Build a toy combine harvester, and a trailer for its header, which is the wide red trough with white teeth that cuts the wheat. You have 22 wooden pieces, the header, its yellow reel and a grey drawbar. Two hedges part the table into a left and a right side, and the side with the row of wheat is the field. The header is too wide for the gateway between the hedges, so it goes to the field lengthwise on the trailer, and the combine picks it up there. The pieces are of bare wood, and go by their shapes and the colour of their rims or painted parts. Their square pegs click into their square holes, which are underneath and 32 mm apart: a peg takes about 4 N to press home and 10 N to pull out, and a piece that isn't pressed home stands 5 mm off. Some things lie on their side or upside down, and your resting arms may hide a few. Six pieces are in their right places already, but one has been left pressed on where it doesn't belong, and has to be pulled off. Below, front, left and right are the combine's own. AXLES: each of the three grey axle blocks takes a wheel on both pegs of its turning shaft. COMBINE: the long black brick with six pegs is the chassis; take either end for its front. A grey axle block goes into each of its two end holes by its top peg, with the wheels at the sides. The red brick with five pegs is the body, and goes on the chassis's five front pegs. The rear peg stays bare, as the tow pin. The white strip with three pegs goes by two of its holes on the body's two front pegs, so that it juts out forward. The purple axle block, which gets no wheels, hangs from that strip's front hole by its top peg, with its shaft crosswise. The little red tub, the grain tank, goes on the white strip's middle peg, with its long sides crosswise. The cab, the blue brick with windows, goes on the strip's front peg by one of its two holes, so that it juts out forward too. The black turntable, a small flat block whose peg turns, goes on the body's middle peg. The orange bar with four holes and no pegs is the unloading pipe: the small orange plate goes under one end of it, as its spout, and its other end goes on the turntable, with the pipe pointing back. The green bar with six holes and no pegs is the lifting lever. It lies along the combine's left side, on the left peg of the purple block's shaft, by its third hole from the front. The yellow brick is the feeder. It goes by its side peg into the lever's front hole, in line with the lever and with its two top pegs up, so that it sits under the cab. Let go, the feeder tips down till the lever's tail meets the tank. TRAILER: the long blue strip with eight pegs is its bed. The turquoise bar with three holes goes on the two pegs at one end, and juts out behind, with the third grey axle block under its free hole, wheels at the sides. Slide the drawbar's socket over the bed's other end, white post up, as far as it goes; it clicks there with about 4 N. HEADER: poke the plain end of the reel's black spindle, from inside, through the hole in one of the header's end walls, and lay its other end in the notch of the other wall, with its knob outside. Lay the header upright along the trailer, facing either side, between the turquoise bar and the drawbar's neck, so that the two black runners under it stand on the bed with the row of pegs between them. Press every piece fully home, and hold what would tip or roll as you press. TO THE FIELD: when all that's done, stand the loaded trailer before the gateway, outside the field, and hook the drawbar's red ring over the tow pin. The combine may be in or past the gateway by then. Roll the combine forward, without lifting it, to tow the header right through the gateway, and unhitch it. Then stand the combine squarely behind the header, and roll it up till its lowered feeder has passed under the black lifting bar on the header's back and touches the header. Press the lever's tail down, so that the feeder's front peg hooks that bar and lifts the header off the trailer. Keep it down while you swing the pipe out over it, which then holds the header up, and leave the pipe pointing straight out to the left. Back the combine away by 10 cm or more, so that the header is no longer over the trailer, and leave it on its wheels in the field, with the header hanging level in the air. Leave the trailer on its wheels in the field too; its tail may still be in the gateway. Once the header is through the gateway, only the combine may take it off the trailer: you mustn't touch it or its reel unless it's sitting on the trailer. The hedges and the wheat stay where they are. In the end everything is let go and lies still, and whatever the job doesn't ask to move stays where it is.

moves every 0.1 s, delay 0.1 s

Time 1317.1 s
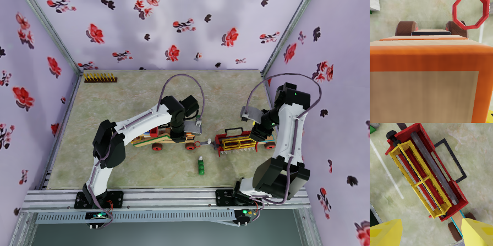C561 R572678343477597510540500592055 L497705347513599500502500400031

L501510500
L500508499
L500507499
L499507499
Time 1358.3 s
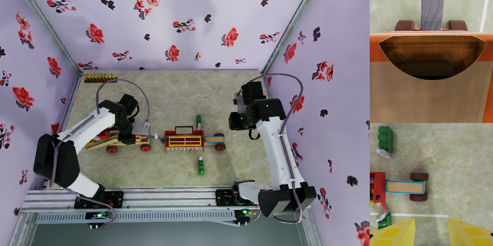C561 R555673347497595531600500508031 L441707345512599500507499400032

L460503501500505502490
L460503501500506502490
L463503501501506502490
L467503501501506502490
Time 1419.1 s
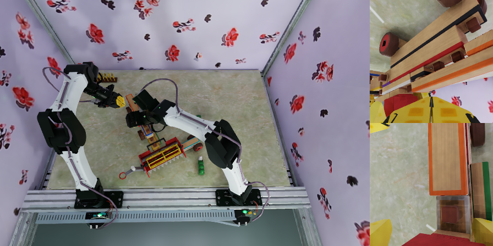C561 R448695363444579526579542544075 L433686379564577499520484597000

R503507504 L500498499
R503506503 L500498499
R504505501 L500498499
R505503500 L500498499
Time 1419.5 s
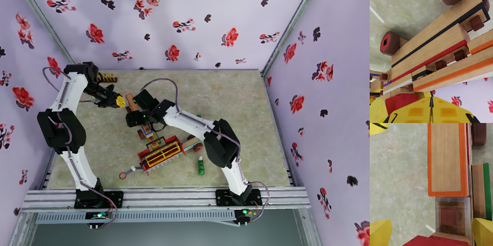C561 R448696364443578526579542545075 L433686379564577499520484597000

R505503500 L500498500
R505503499 L499498500
R505503499
R505503499
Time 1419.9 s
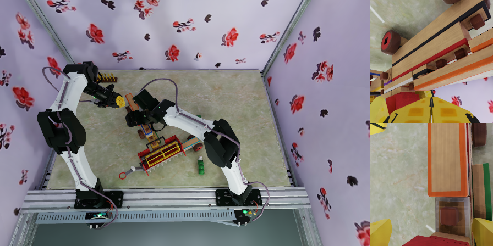C561 R447696364443578526578542546075 L433686378564577499520484597000

R505503499
R505503499
R505503499
R505503500
R505503499 L501505503
R505503499 L502511507
R505503499 L504518511
R505503500 L506524515
R505503499 L506529515
R505503499 L506534513
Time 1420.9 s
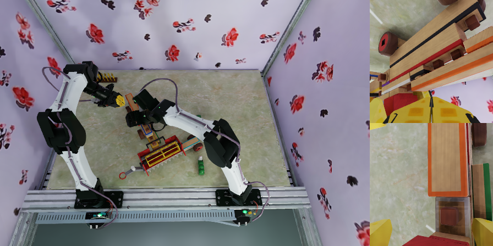C561 R448696364443578526578542546075 L432686380564577501520482596000

R505503500 L506536512497500500500
R505503500 L508537511495500500500
R505503499 L511533514495500500500
R505503499 L515530515495500500500
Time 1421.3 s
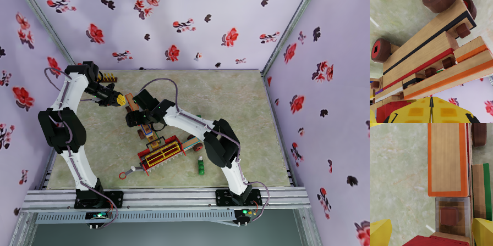C561 R448696364443578526578542546075 L432689383564577503519480596000

R505503499 L518526517496501500500
R505503499 L518521520
R505503499 L519519519
R505503499 L520519517
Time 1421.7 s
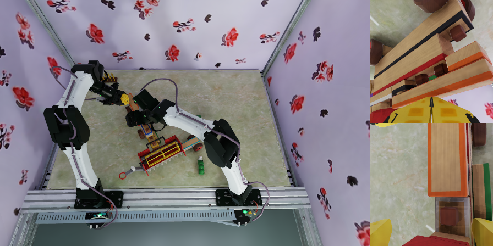C561 R448696364443578526579542546075 L436691386564577502520481596000

R504503499 L521520515496500500500
R504502499 L522521515496500500500
R504502499 L523522513496500500500
R503502498 L523522511496500500500
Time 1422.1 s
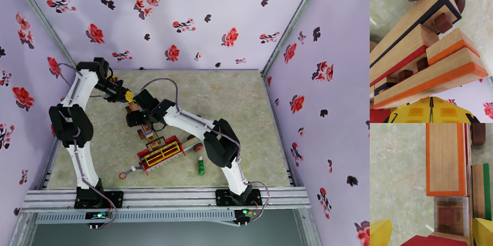C561 R448696364444578526579542545075 L440690389564577502520481596000

R503502498 L522522510497500500500
R502502498 L521521510
R502502498 L519522510
R502502498 L517522510
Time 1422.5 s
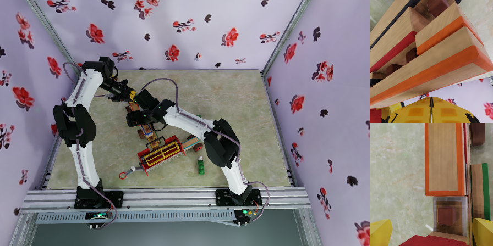C561 R448696364444579526579542545075 L445690390564577501520482596000

R502502498 L516522510
R502502498 L515522509
R502502498 L515522509
R502502498 L515522508
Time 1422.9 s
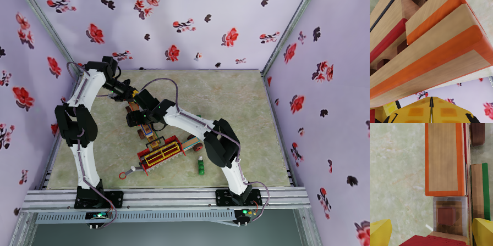C561 R448696364444579526579542545075 L448690390564576501519482596000

R502501499 L512522508
R502501499 L510522508
R502501499 L508522508
L508522508
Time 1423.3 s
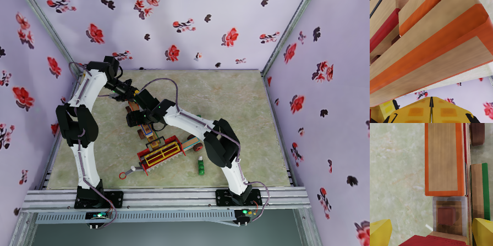C561 R448696364444579526579542545075 L449690390565576501519482597000

L508522508
R501501499 L508522508
L508522508
L508522508
L506520506
L504513504
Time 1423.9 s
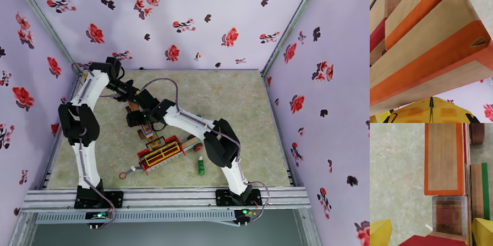C561 R448697364444579525579542545075 L451692391565576500519483597000

L501512501
L500512501
L500512500
L500512500
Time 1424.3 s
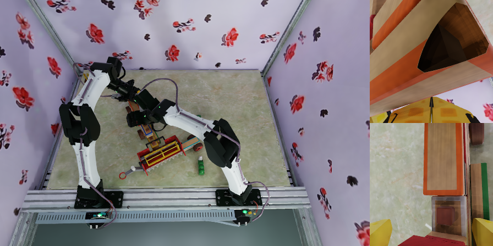C561 R448697364444579525579541545075 L452693392565576501519483597000

L499511500
L499512500
L499512500
L499511500
L499511500
L499512500
L499507500
L499503500
L499497500499500501500
L499493499
L496490495498500500500
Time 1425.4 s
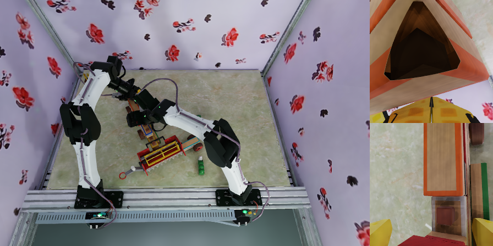C561 R448697364444579525579541545075 L452692393565576502519481596000

L494490492
L485495486496500501500
L479497482496500501500
L473497480
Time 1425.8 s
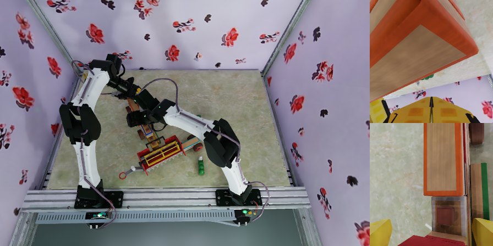C561 R448697364444579525579541545075 L451690393565576502519481596000

L468496477
L469490476
L470489475
L472491476
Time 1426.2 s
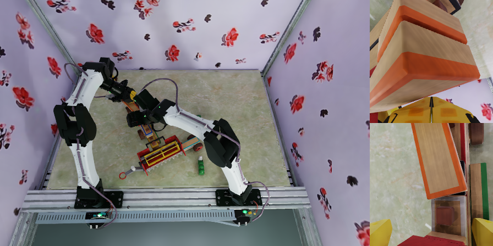C561 R448697364444579525579541545075 L444691390565576501518484597000

L474492476
L481492479
L485494481499502501500
L487497482
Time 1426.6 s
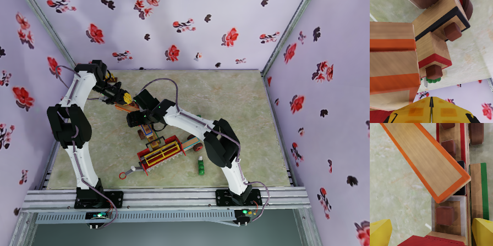C561 R448697364444579525579541545075 L438691387565576501518483597000

L489501483
L490503484
L492503486
L493506489
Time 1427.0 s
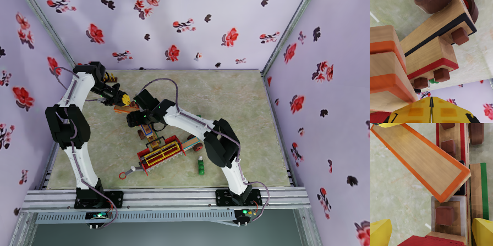C561 R449697364444579525579541545075 L436692385565576500518484597000

L493509490
L493509491
R498498501 L492511492
R498498502 L492513493500502503500
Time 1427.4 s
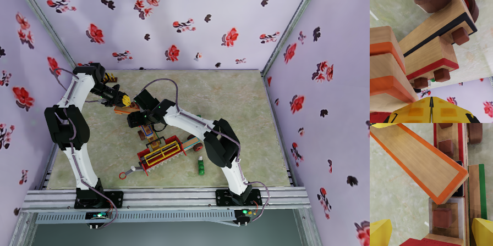C561 R449697364445580524580541545075 L437692384566575501518483597000

R498498502 L492513492499502503500
R498498502 L492513492499502504500
R498498502 L491513491498501504500
R498498502 L491513491498501504500
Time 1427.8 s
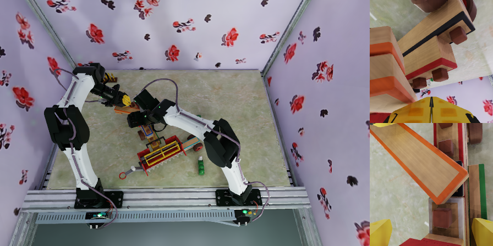C561 R449697364445580524580541545075 L437692385567574501518482597000

R498498502 L491513491498501504500
R498498502 L491513491498501504500
R498498501 L491513491498501504500
R498498501 L491513491498501504500
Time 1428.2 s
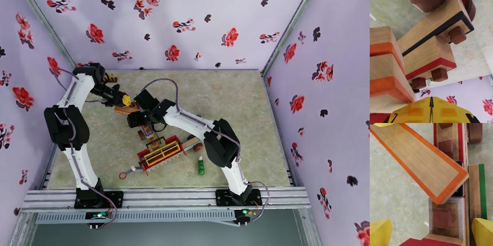C561 R449697364445580524580541545075 L437692385567574502518481597000

R498498502 L491513491497501504500
R498497501 L491513491497501504500
R498497501 L491513491497501504500
R498497501 L490513491497501504500
R498497502 L490513491497501504500
R498497501 L491508492497501504500
R498497501 L493504493498501504500
R498497502 L494497494498501503500
R498497502 L495491495
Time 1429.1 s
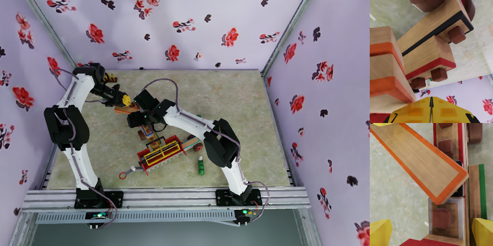C561 R449698364445580524580541545075 L437692385567574502518481596000

R498497501 L496486497499500502500
R498497501 L498485496498500500500
R498497501 L499487495496500499500
R498498501 L500487494496500499500
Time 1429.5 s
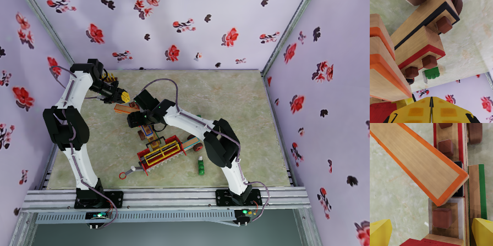C561 R449698364445580525580541545075 L437687387566575505518478596000

R498498501 L500493493495500499500
R498497501 L500497491495500499500
R498498501 L499500491495500499500
R498498501 L499501492495500499500
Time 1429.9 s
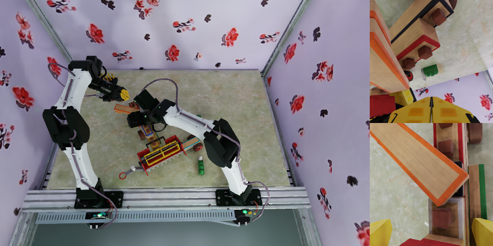C561 R449698364445580525580541545075 L437684387566575505518477596000

R498498501 L499501493495500499500
R499498501 L499501493496500499500
R498497501 L499501494496500499500
R498498501 L499501493496500499500
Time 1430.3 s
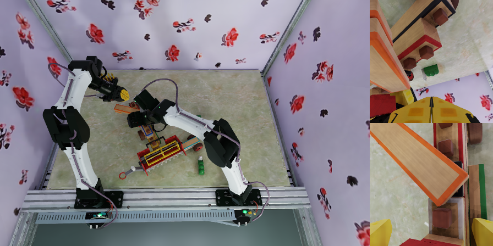C561 R449698364445580525580541545075 L437684387566575504518478596000

R498497501 L500501493496500499500
R498497501 L500501493496500499500
R498497501 L499501493496500499500
R498497501 L499501494496500499500
R498497501 L499501494496500499500
R498497501 L499501493496500499500
R498497501 L499500493496500499500
R499497501 L499500493496500499500
R499498501 L499500491499503500500
R499497501 L498501488501505502500
R499497501 L497502485504508504500
R499498501 L496502481506511506500
R499498501 L495500477508513507500
R499498501 L496494475511514508500
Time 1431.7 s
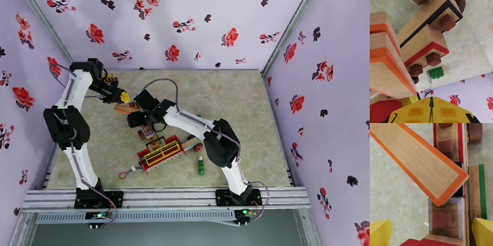C561 R449698364445580525580541545075 L436688385565576501524478595000

R499498501 L496490472512515508500
R499498501 L496490472513516508500
R499498501 L495492473513516508500
R499498501 L494495474512516508500
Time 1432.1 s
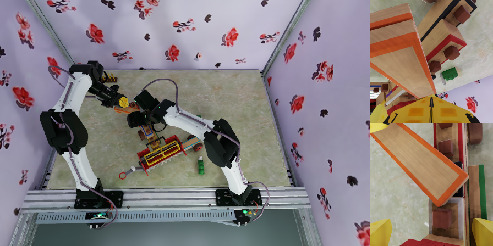C561 R449697364445580525580541545075 L436687378560580500536473589000

R499498500 L495495480510513506500
L495495482509512506500
L496495483509511506500
L496495481508510506500
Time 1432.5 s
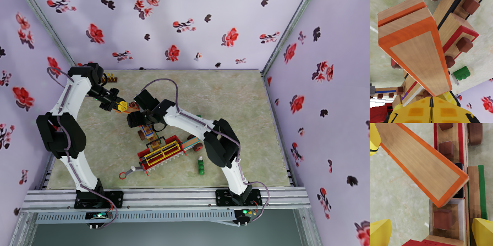C561 R449697364445580525580541545075 L435687374556583499547469583000

L497494483508509505500
L496494484508509504500
L496495484507509504500
L496496483507509505500
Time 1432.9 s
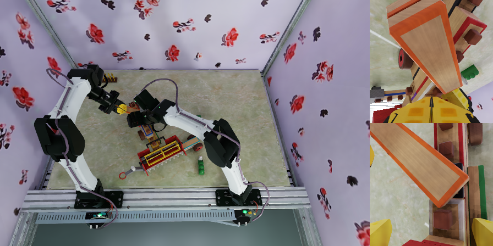C561 R449697364445580525580541545075 L435687371553585499553468578000

L497495485506508504500
L497494488506506503500
L497494491505504503500
L497495491504503502500
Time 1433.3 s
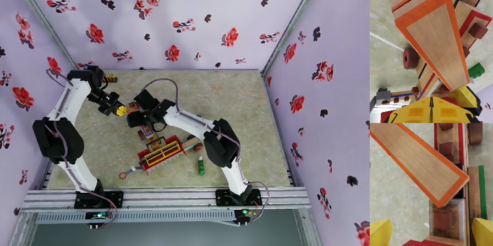C561 R449697364445580525580541545075 L435687369551586499557467575000

L497495491503503502500
L498495491503503502500
L498495491503503502500
L498495491503503502500
L498495491503503502500
L498494491503503502500
L498494493503503501500
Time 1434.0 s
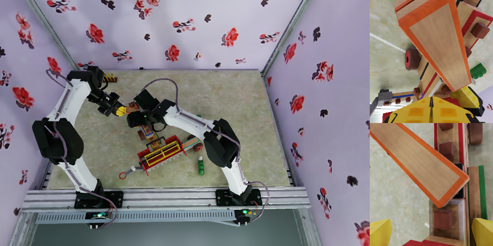C561 R449697364445580525580541545075 L434687368550586499558466574000

L499496496
L499500496
L499500496
L499500496
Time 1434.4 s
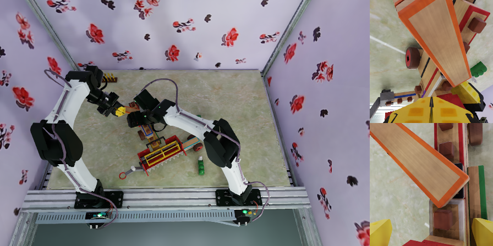C561 R449697364445580525580541545075 L434686368550587500560465572000

L499500497
L499500497
L499500497
L499500497
L499500497
L499500497
L499499497
L499499498
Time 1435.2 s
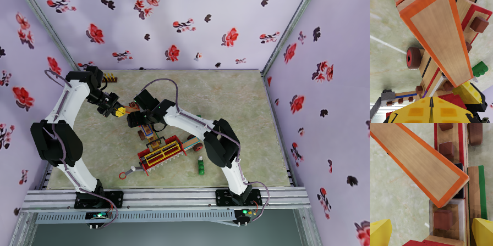C561 R449697364445580525580541545075 L434686367550587500560465572000

L499499498
hold
hold
hold
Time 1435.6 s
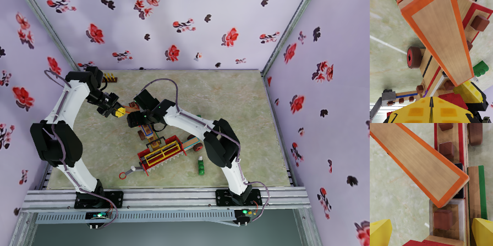C561 R449697364445580525580541545075 L434686367550587500561465571000

hold
L499503500
L500508500
L500513500
L500515503
L500510505
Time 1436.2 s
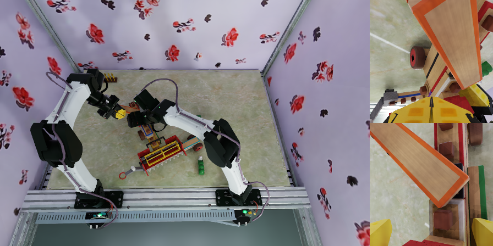C561 R449697364445580525580541545075 L434689365550587498561467572000

L500508506
L500508506
L500509505
L500506506
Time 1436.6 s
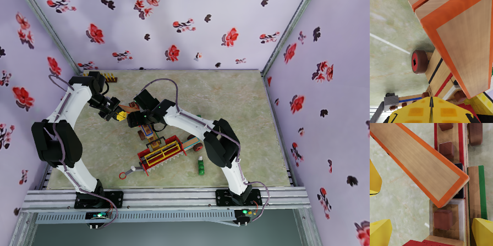C561 R449697364445580525580541545075 L434693365550587498561467572000

L500506506
L500507506
L500508504
L500507505
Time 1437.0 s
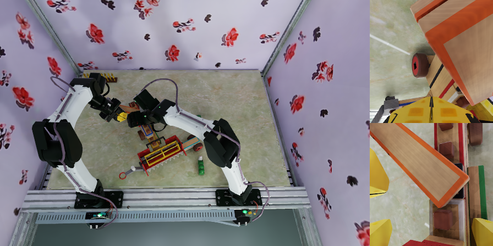C561 R449697364445580525580541545075 L434695366550587498561466572000

L500505505
L500503505
L500502504
L500501504
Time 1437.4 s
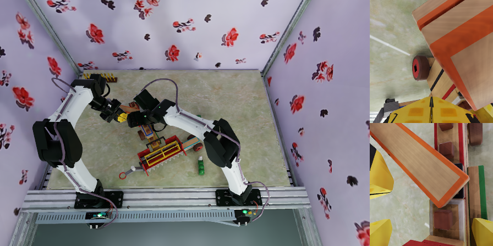C561 R449697364445580525580541545075 L434696366550587499561466572000

L500501504
L500501504
L500501504
L500501504
L500501504
L500501503
L500501502
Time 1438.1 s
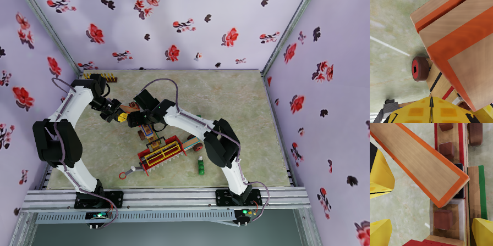C561 R449697364445580525580541545075 L434696366550587499561466572000

L500501502
L500501502
L500501502
L500501502
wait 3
L499501503
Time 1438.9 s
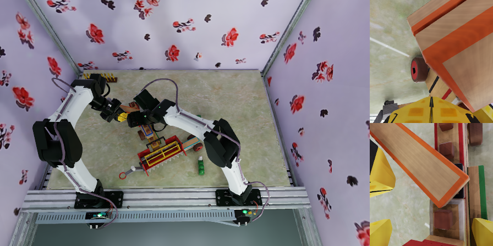C561 R449697364445580525580541545075 L434696367550587500561465571000

L498501504
L498500507
L498500509
L497500514
L497501517
L496504518
L496505517496500500500
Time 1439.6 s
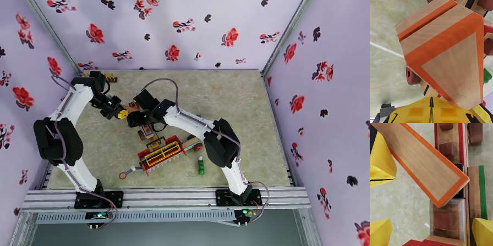C561 R449697364445580525580541545075 L434694370550587502561463570000

L497504516496499500500
L497504516496499500500
L498504515496499500500
L500505516496499500500
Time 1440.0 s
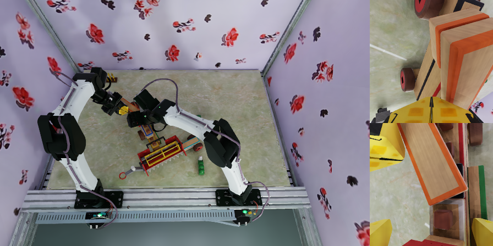C561 R449697364445580525580541545075 L434694376550587503561463570000

L502505515495499500500
L504506515495499500500
L506506514495499500500
L507506513495499500500
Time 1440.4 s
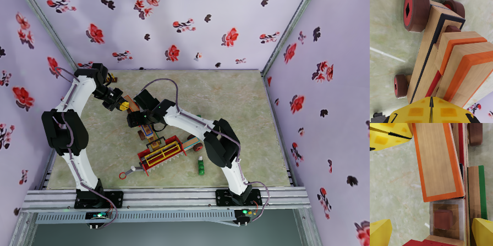C561 R449697364445580525580541545075 L434694381550587504561462569000

L510506511494499500500
L512506511494499500500
L513507510494498500500
L513507509494498500500
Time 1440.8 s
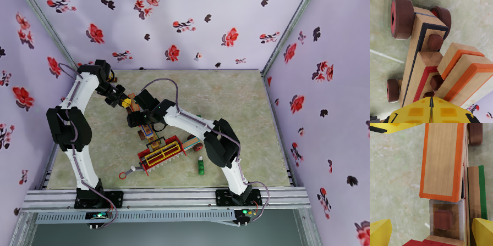C561 R449697364445580525580541545075 L437694386550587504562461569000

L514507508494498500500
L515508508494498500500
L516508507494498500500
L517508506494498501500
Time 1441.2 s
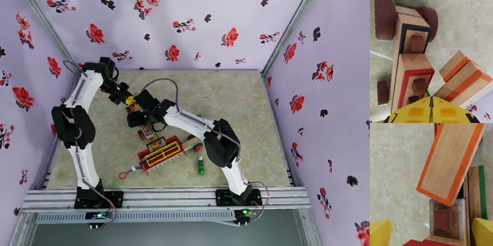C561 R449697364445580525580541545075 L441694389550586504561461569000

L517508505494498501500
L517509503494498501500
L512509502494498500500
L510510501494498500500
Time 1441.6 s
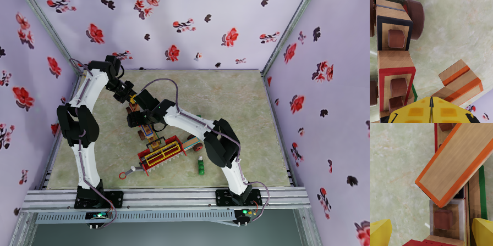C561 R449697364445580525580541545075 L446693391550587504562461569000

L509509502494498500500
L511509501494498500500
L512509501495498500500
L512509499495498500500
